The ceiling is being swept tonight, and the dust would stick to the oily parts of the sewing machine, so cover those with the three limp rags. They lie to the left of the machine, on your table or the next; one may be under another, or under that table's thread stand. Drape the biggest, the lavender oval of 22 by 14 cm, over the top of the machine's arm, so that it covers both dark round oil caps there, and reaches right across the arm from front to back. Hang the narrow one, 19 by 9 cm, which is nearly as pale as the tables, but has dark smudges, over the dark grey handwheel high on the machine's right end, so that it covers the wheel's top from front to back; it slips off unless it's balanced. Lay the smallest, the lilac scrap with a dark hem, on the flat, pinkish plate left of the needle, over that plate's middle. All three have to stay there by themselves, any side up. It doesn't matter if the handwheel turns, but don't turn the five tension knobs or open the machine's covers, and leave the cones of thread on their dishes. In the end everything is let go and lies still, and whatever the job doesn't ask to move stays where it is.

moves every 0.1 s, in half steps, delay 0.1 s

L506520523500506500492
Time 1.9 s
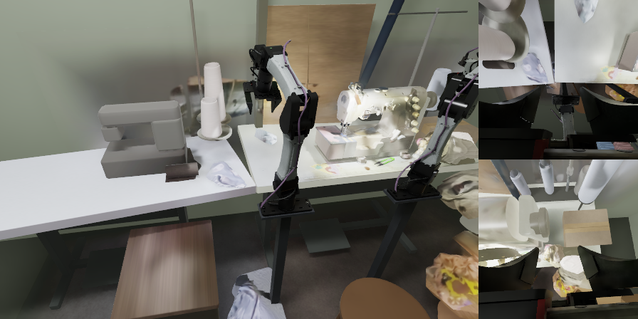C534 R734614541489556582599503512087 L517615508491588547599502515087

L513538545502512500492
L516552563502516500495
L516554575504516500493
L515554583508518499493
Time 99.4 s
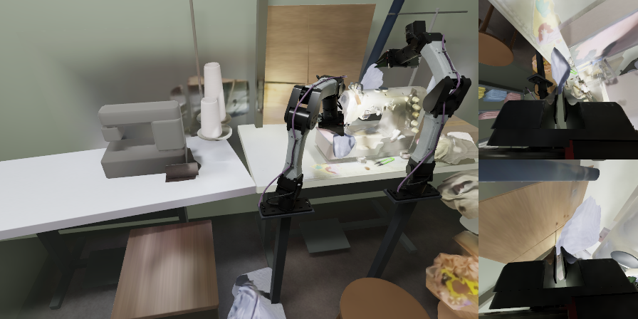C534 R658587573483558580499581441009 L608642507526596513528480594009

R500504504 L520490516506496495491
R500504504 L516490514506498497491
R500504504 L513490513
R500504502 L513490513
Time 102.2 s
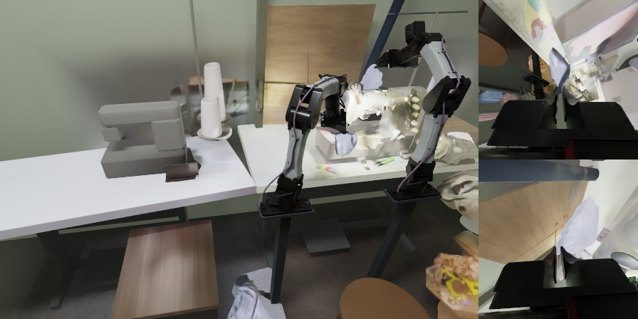C534 R658588573483558579499581441009 L610641510527595516526477594009

hold
hold
hold
hold
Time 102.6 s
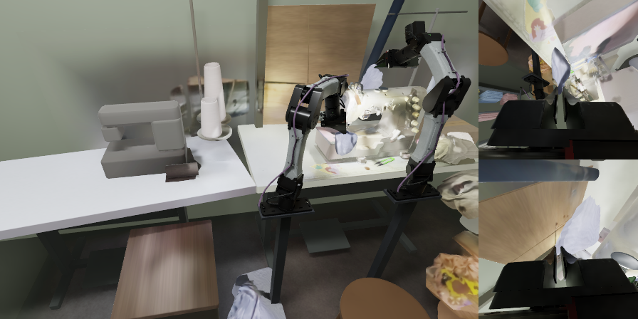C534 R658588573483558579499581441009 L610641510527595516526477594009

hold
hold
hold
hold
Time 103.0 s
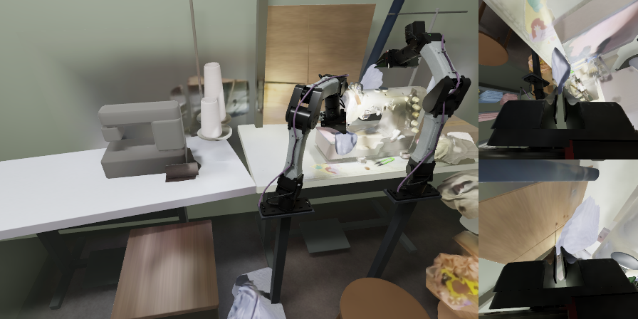C534 R658588573483558579499581441009 L610641510527595516526477594009

hold
hold
hold
hold
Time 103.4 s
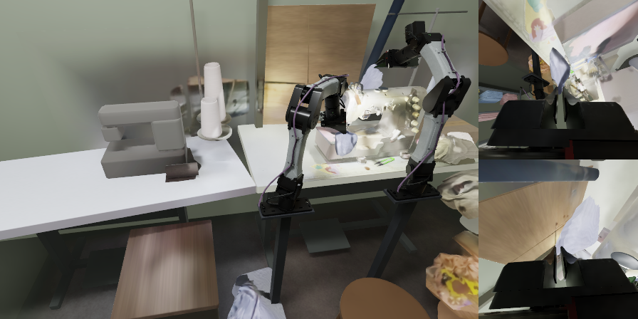C534 R658588573483558579499581441009 L610641510527595516526477594009

hold
hold
hold
hold
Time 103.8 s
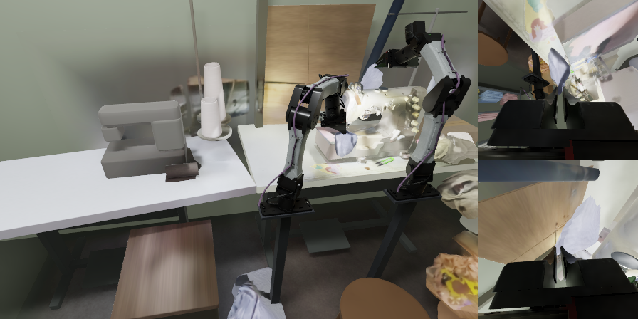C534 R658588573483558579499581441009 L610641510527595516526477594009

hold
hold
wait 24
R502512476500500496492 L497508528500494500491
R503524449499500492492 L496518557500488500491
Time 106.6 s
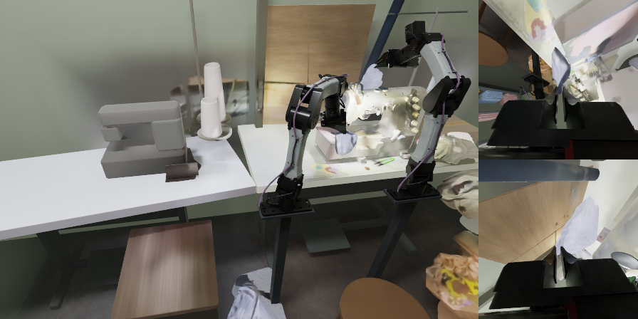C534 R658588573483559579499580440009 L610641510527595516526477594009

R503522447501500492492 L496518557500488500491
R502504439509500489492 L491520571500484498491
R500494442515500486492 L490516577502482498491
R499498454513500487492 L493510567504486498491
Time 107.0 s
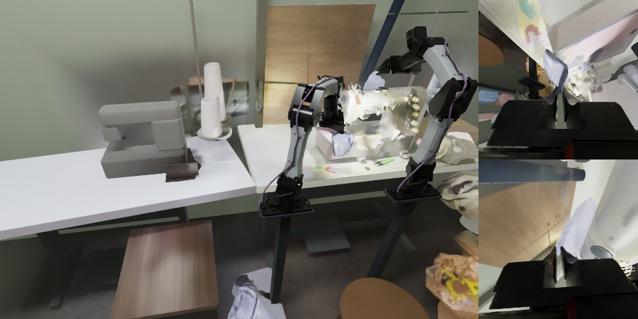C534 R658594563484563576501577436009 L610645519525596516521479595009

R501500454513498485492 L491516573502486498491
R503502453513500485492 L492518577502486498491
R502504462511500487492 L493512565502488498491
R501500456511500485492 L491520567502490498491
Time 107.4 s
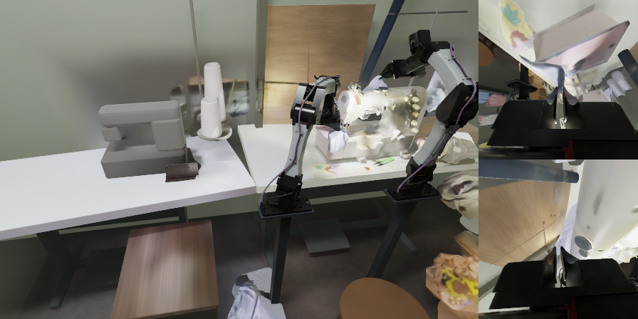C534 R658596554487563577505578437009 L609648530524595518515478596009

R503500449512500483492 L491522569502494498491
R504510437508500479492 L495524585
R507510429508500479492 L493532591
R509512429506500477492 L496530579
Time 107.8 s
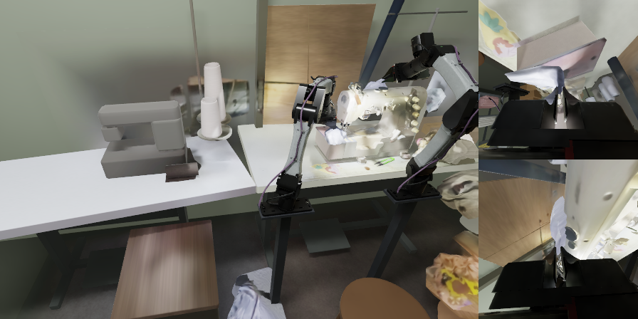C534 R658596545490560579510580441009 L609652542523595520511477597009

R513524428502500478492 L497526565
R511528449498502480492 L497510551
R513534454494502482492 L498506557508496495491
R514536458492502483492 L500508562510492495491
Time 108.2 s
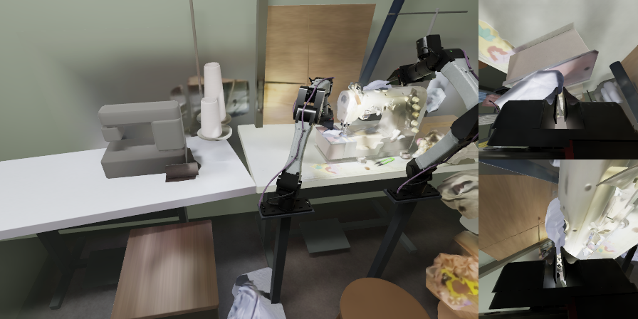C534 R658595536493557582515582444009 L609655545522597513516483597009

R514540456492502483492 L501510570512492495491
R512534463493502487492 L501508568513490493491
R511532467493502487492 L501504564515488492491
R509532471493502489492 L503500564517488490491
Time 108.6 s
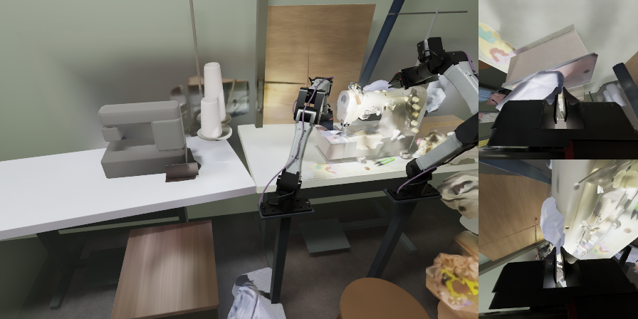C534 R659597532496558582518581444009 L609657546521597510518486597009

R507536471491500489492 L503500564517488490491
R509534469493500491492 L503500564517488492491
R509532469493500491492 L503500564517486492491
R507532469493500491492 L502498562517488492491
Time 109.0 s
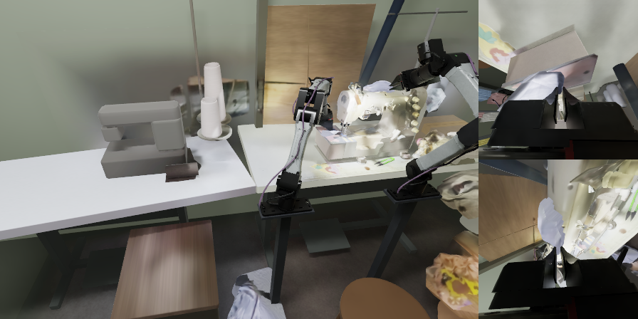C534 R659598529497558581520580443009 L609657546521597510518486597009

R508530475493502491492 L504496560519488492491
R506530481491502491492 L504496560519488492491
R509528487491502493492 L504496560519488492491
R509526489493502493492 L504496560519488492491
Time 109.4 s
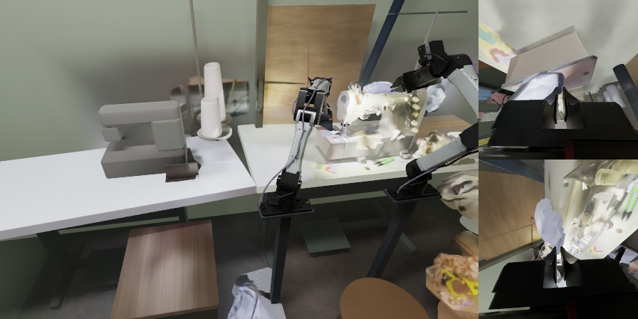C534 R659599527498559581522579443009 L609657546521597509518487597009

R509524491493504495492 L504496560519488492491
R509524491493504495492 L504496560519488492491
R507520491495502494492 L504496560519488492491
R505512493 L504496560519488492491
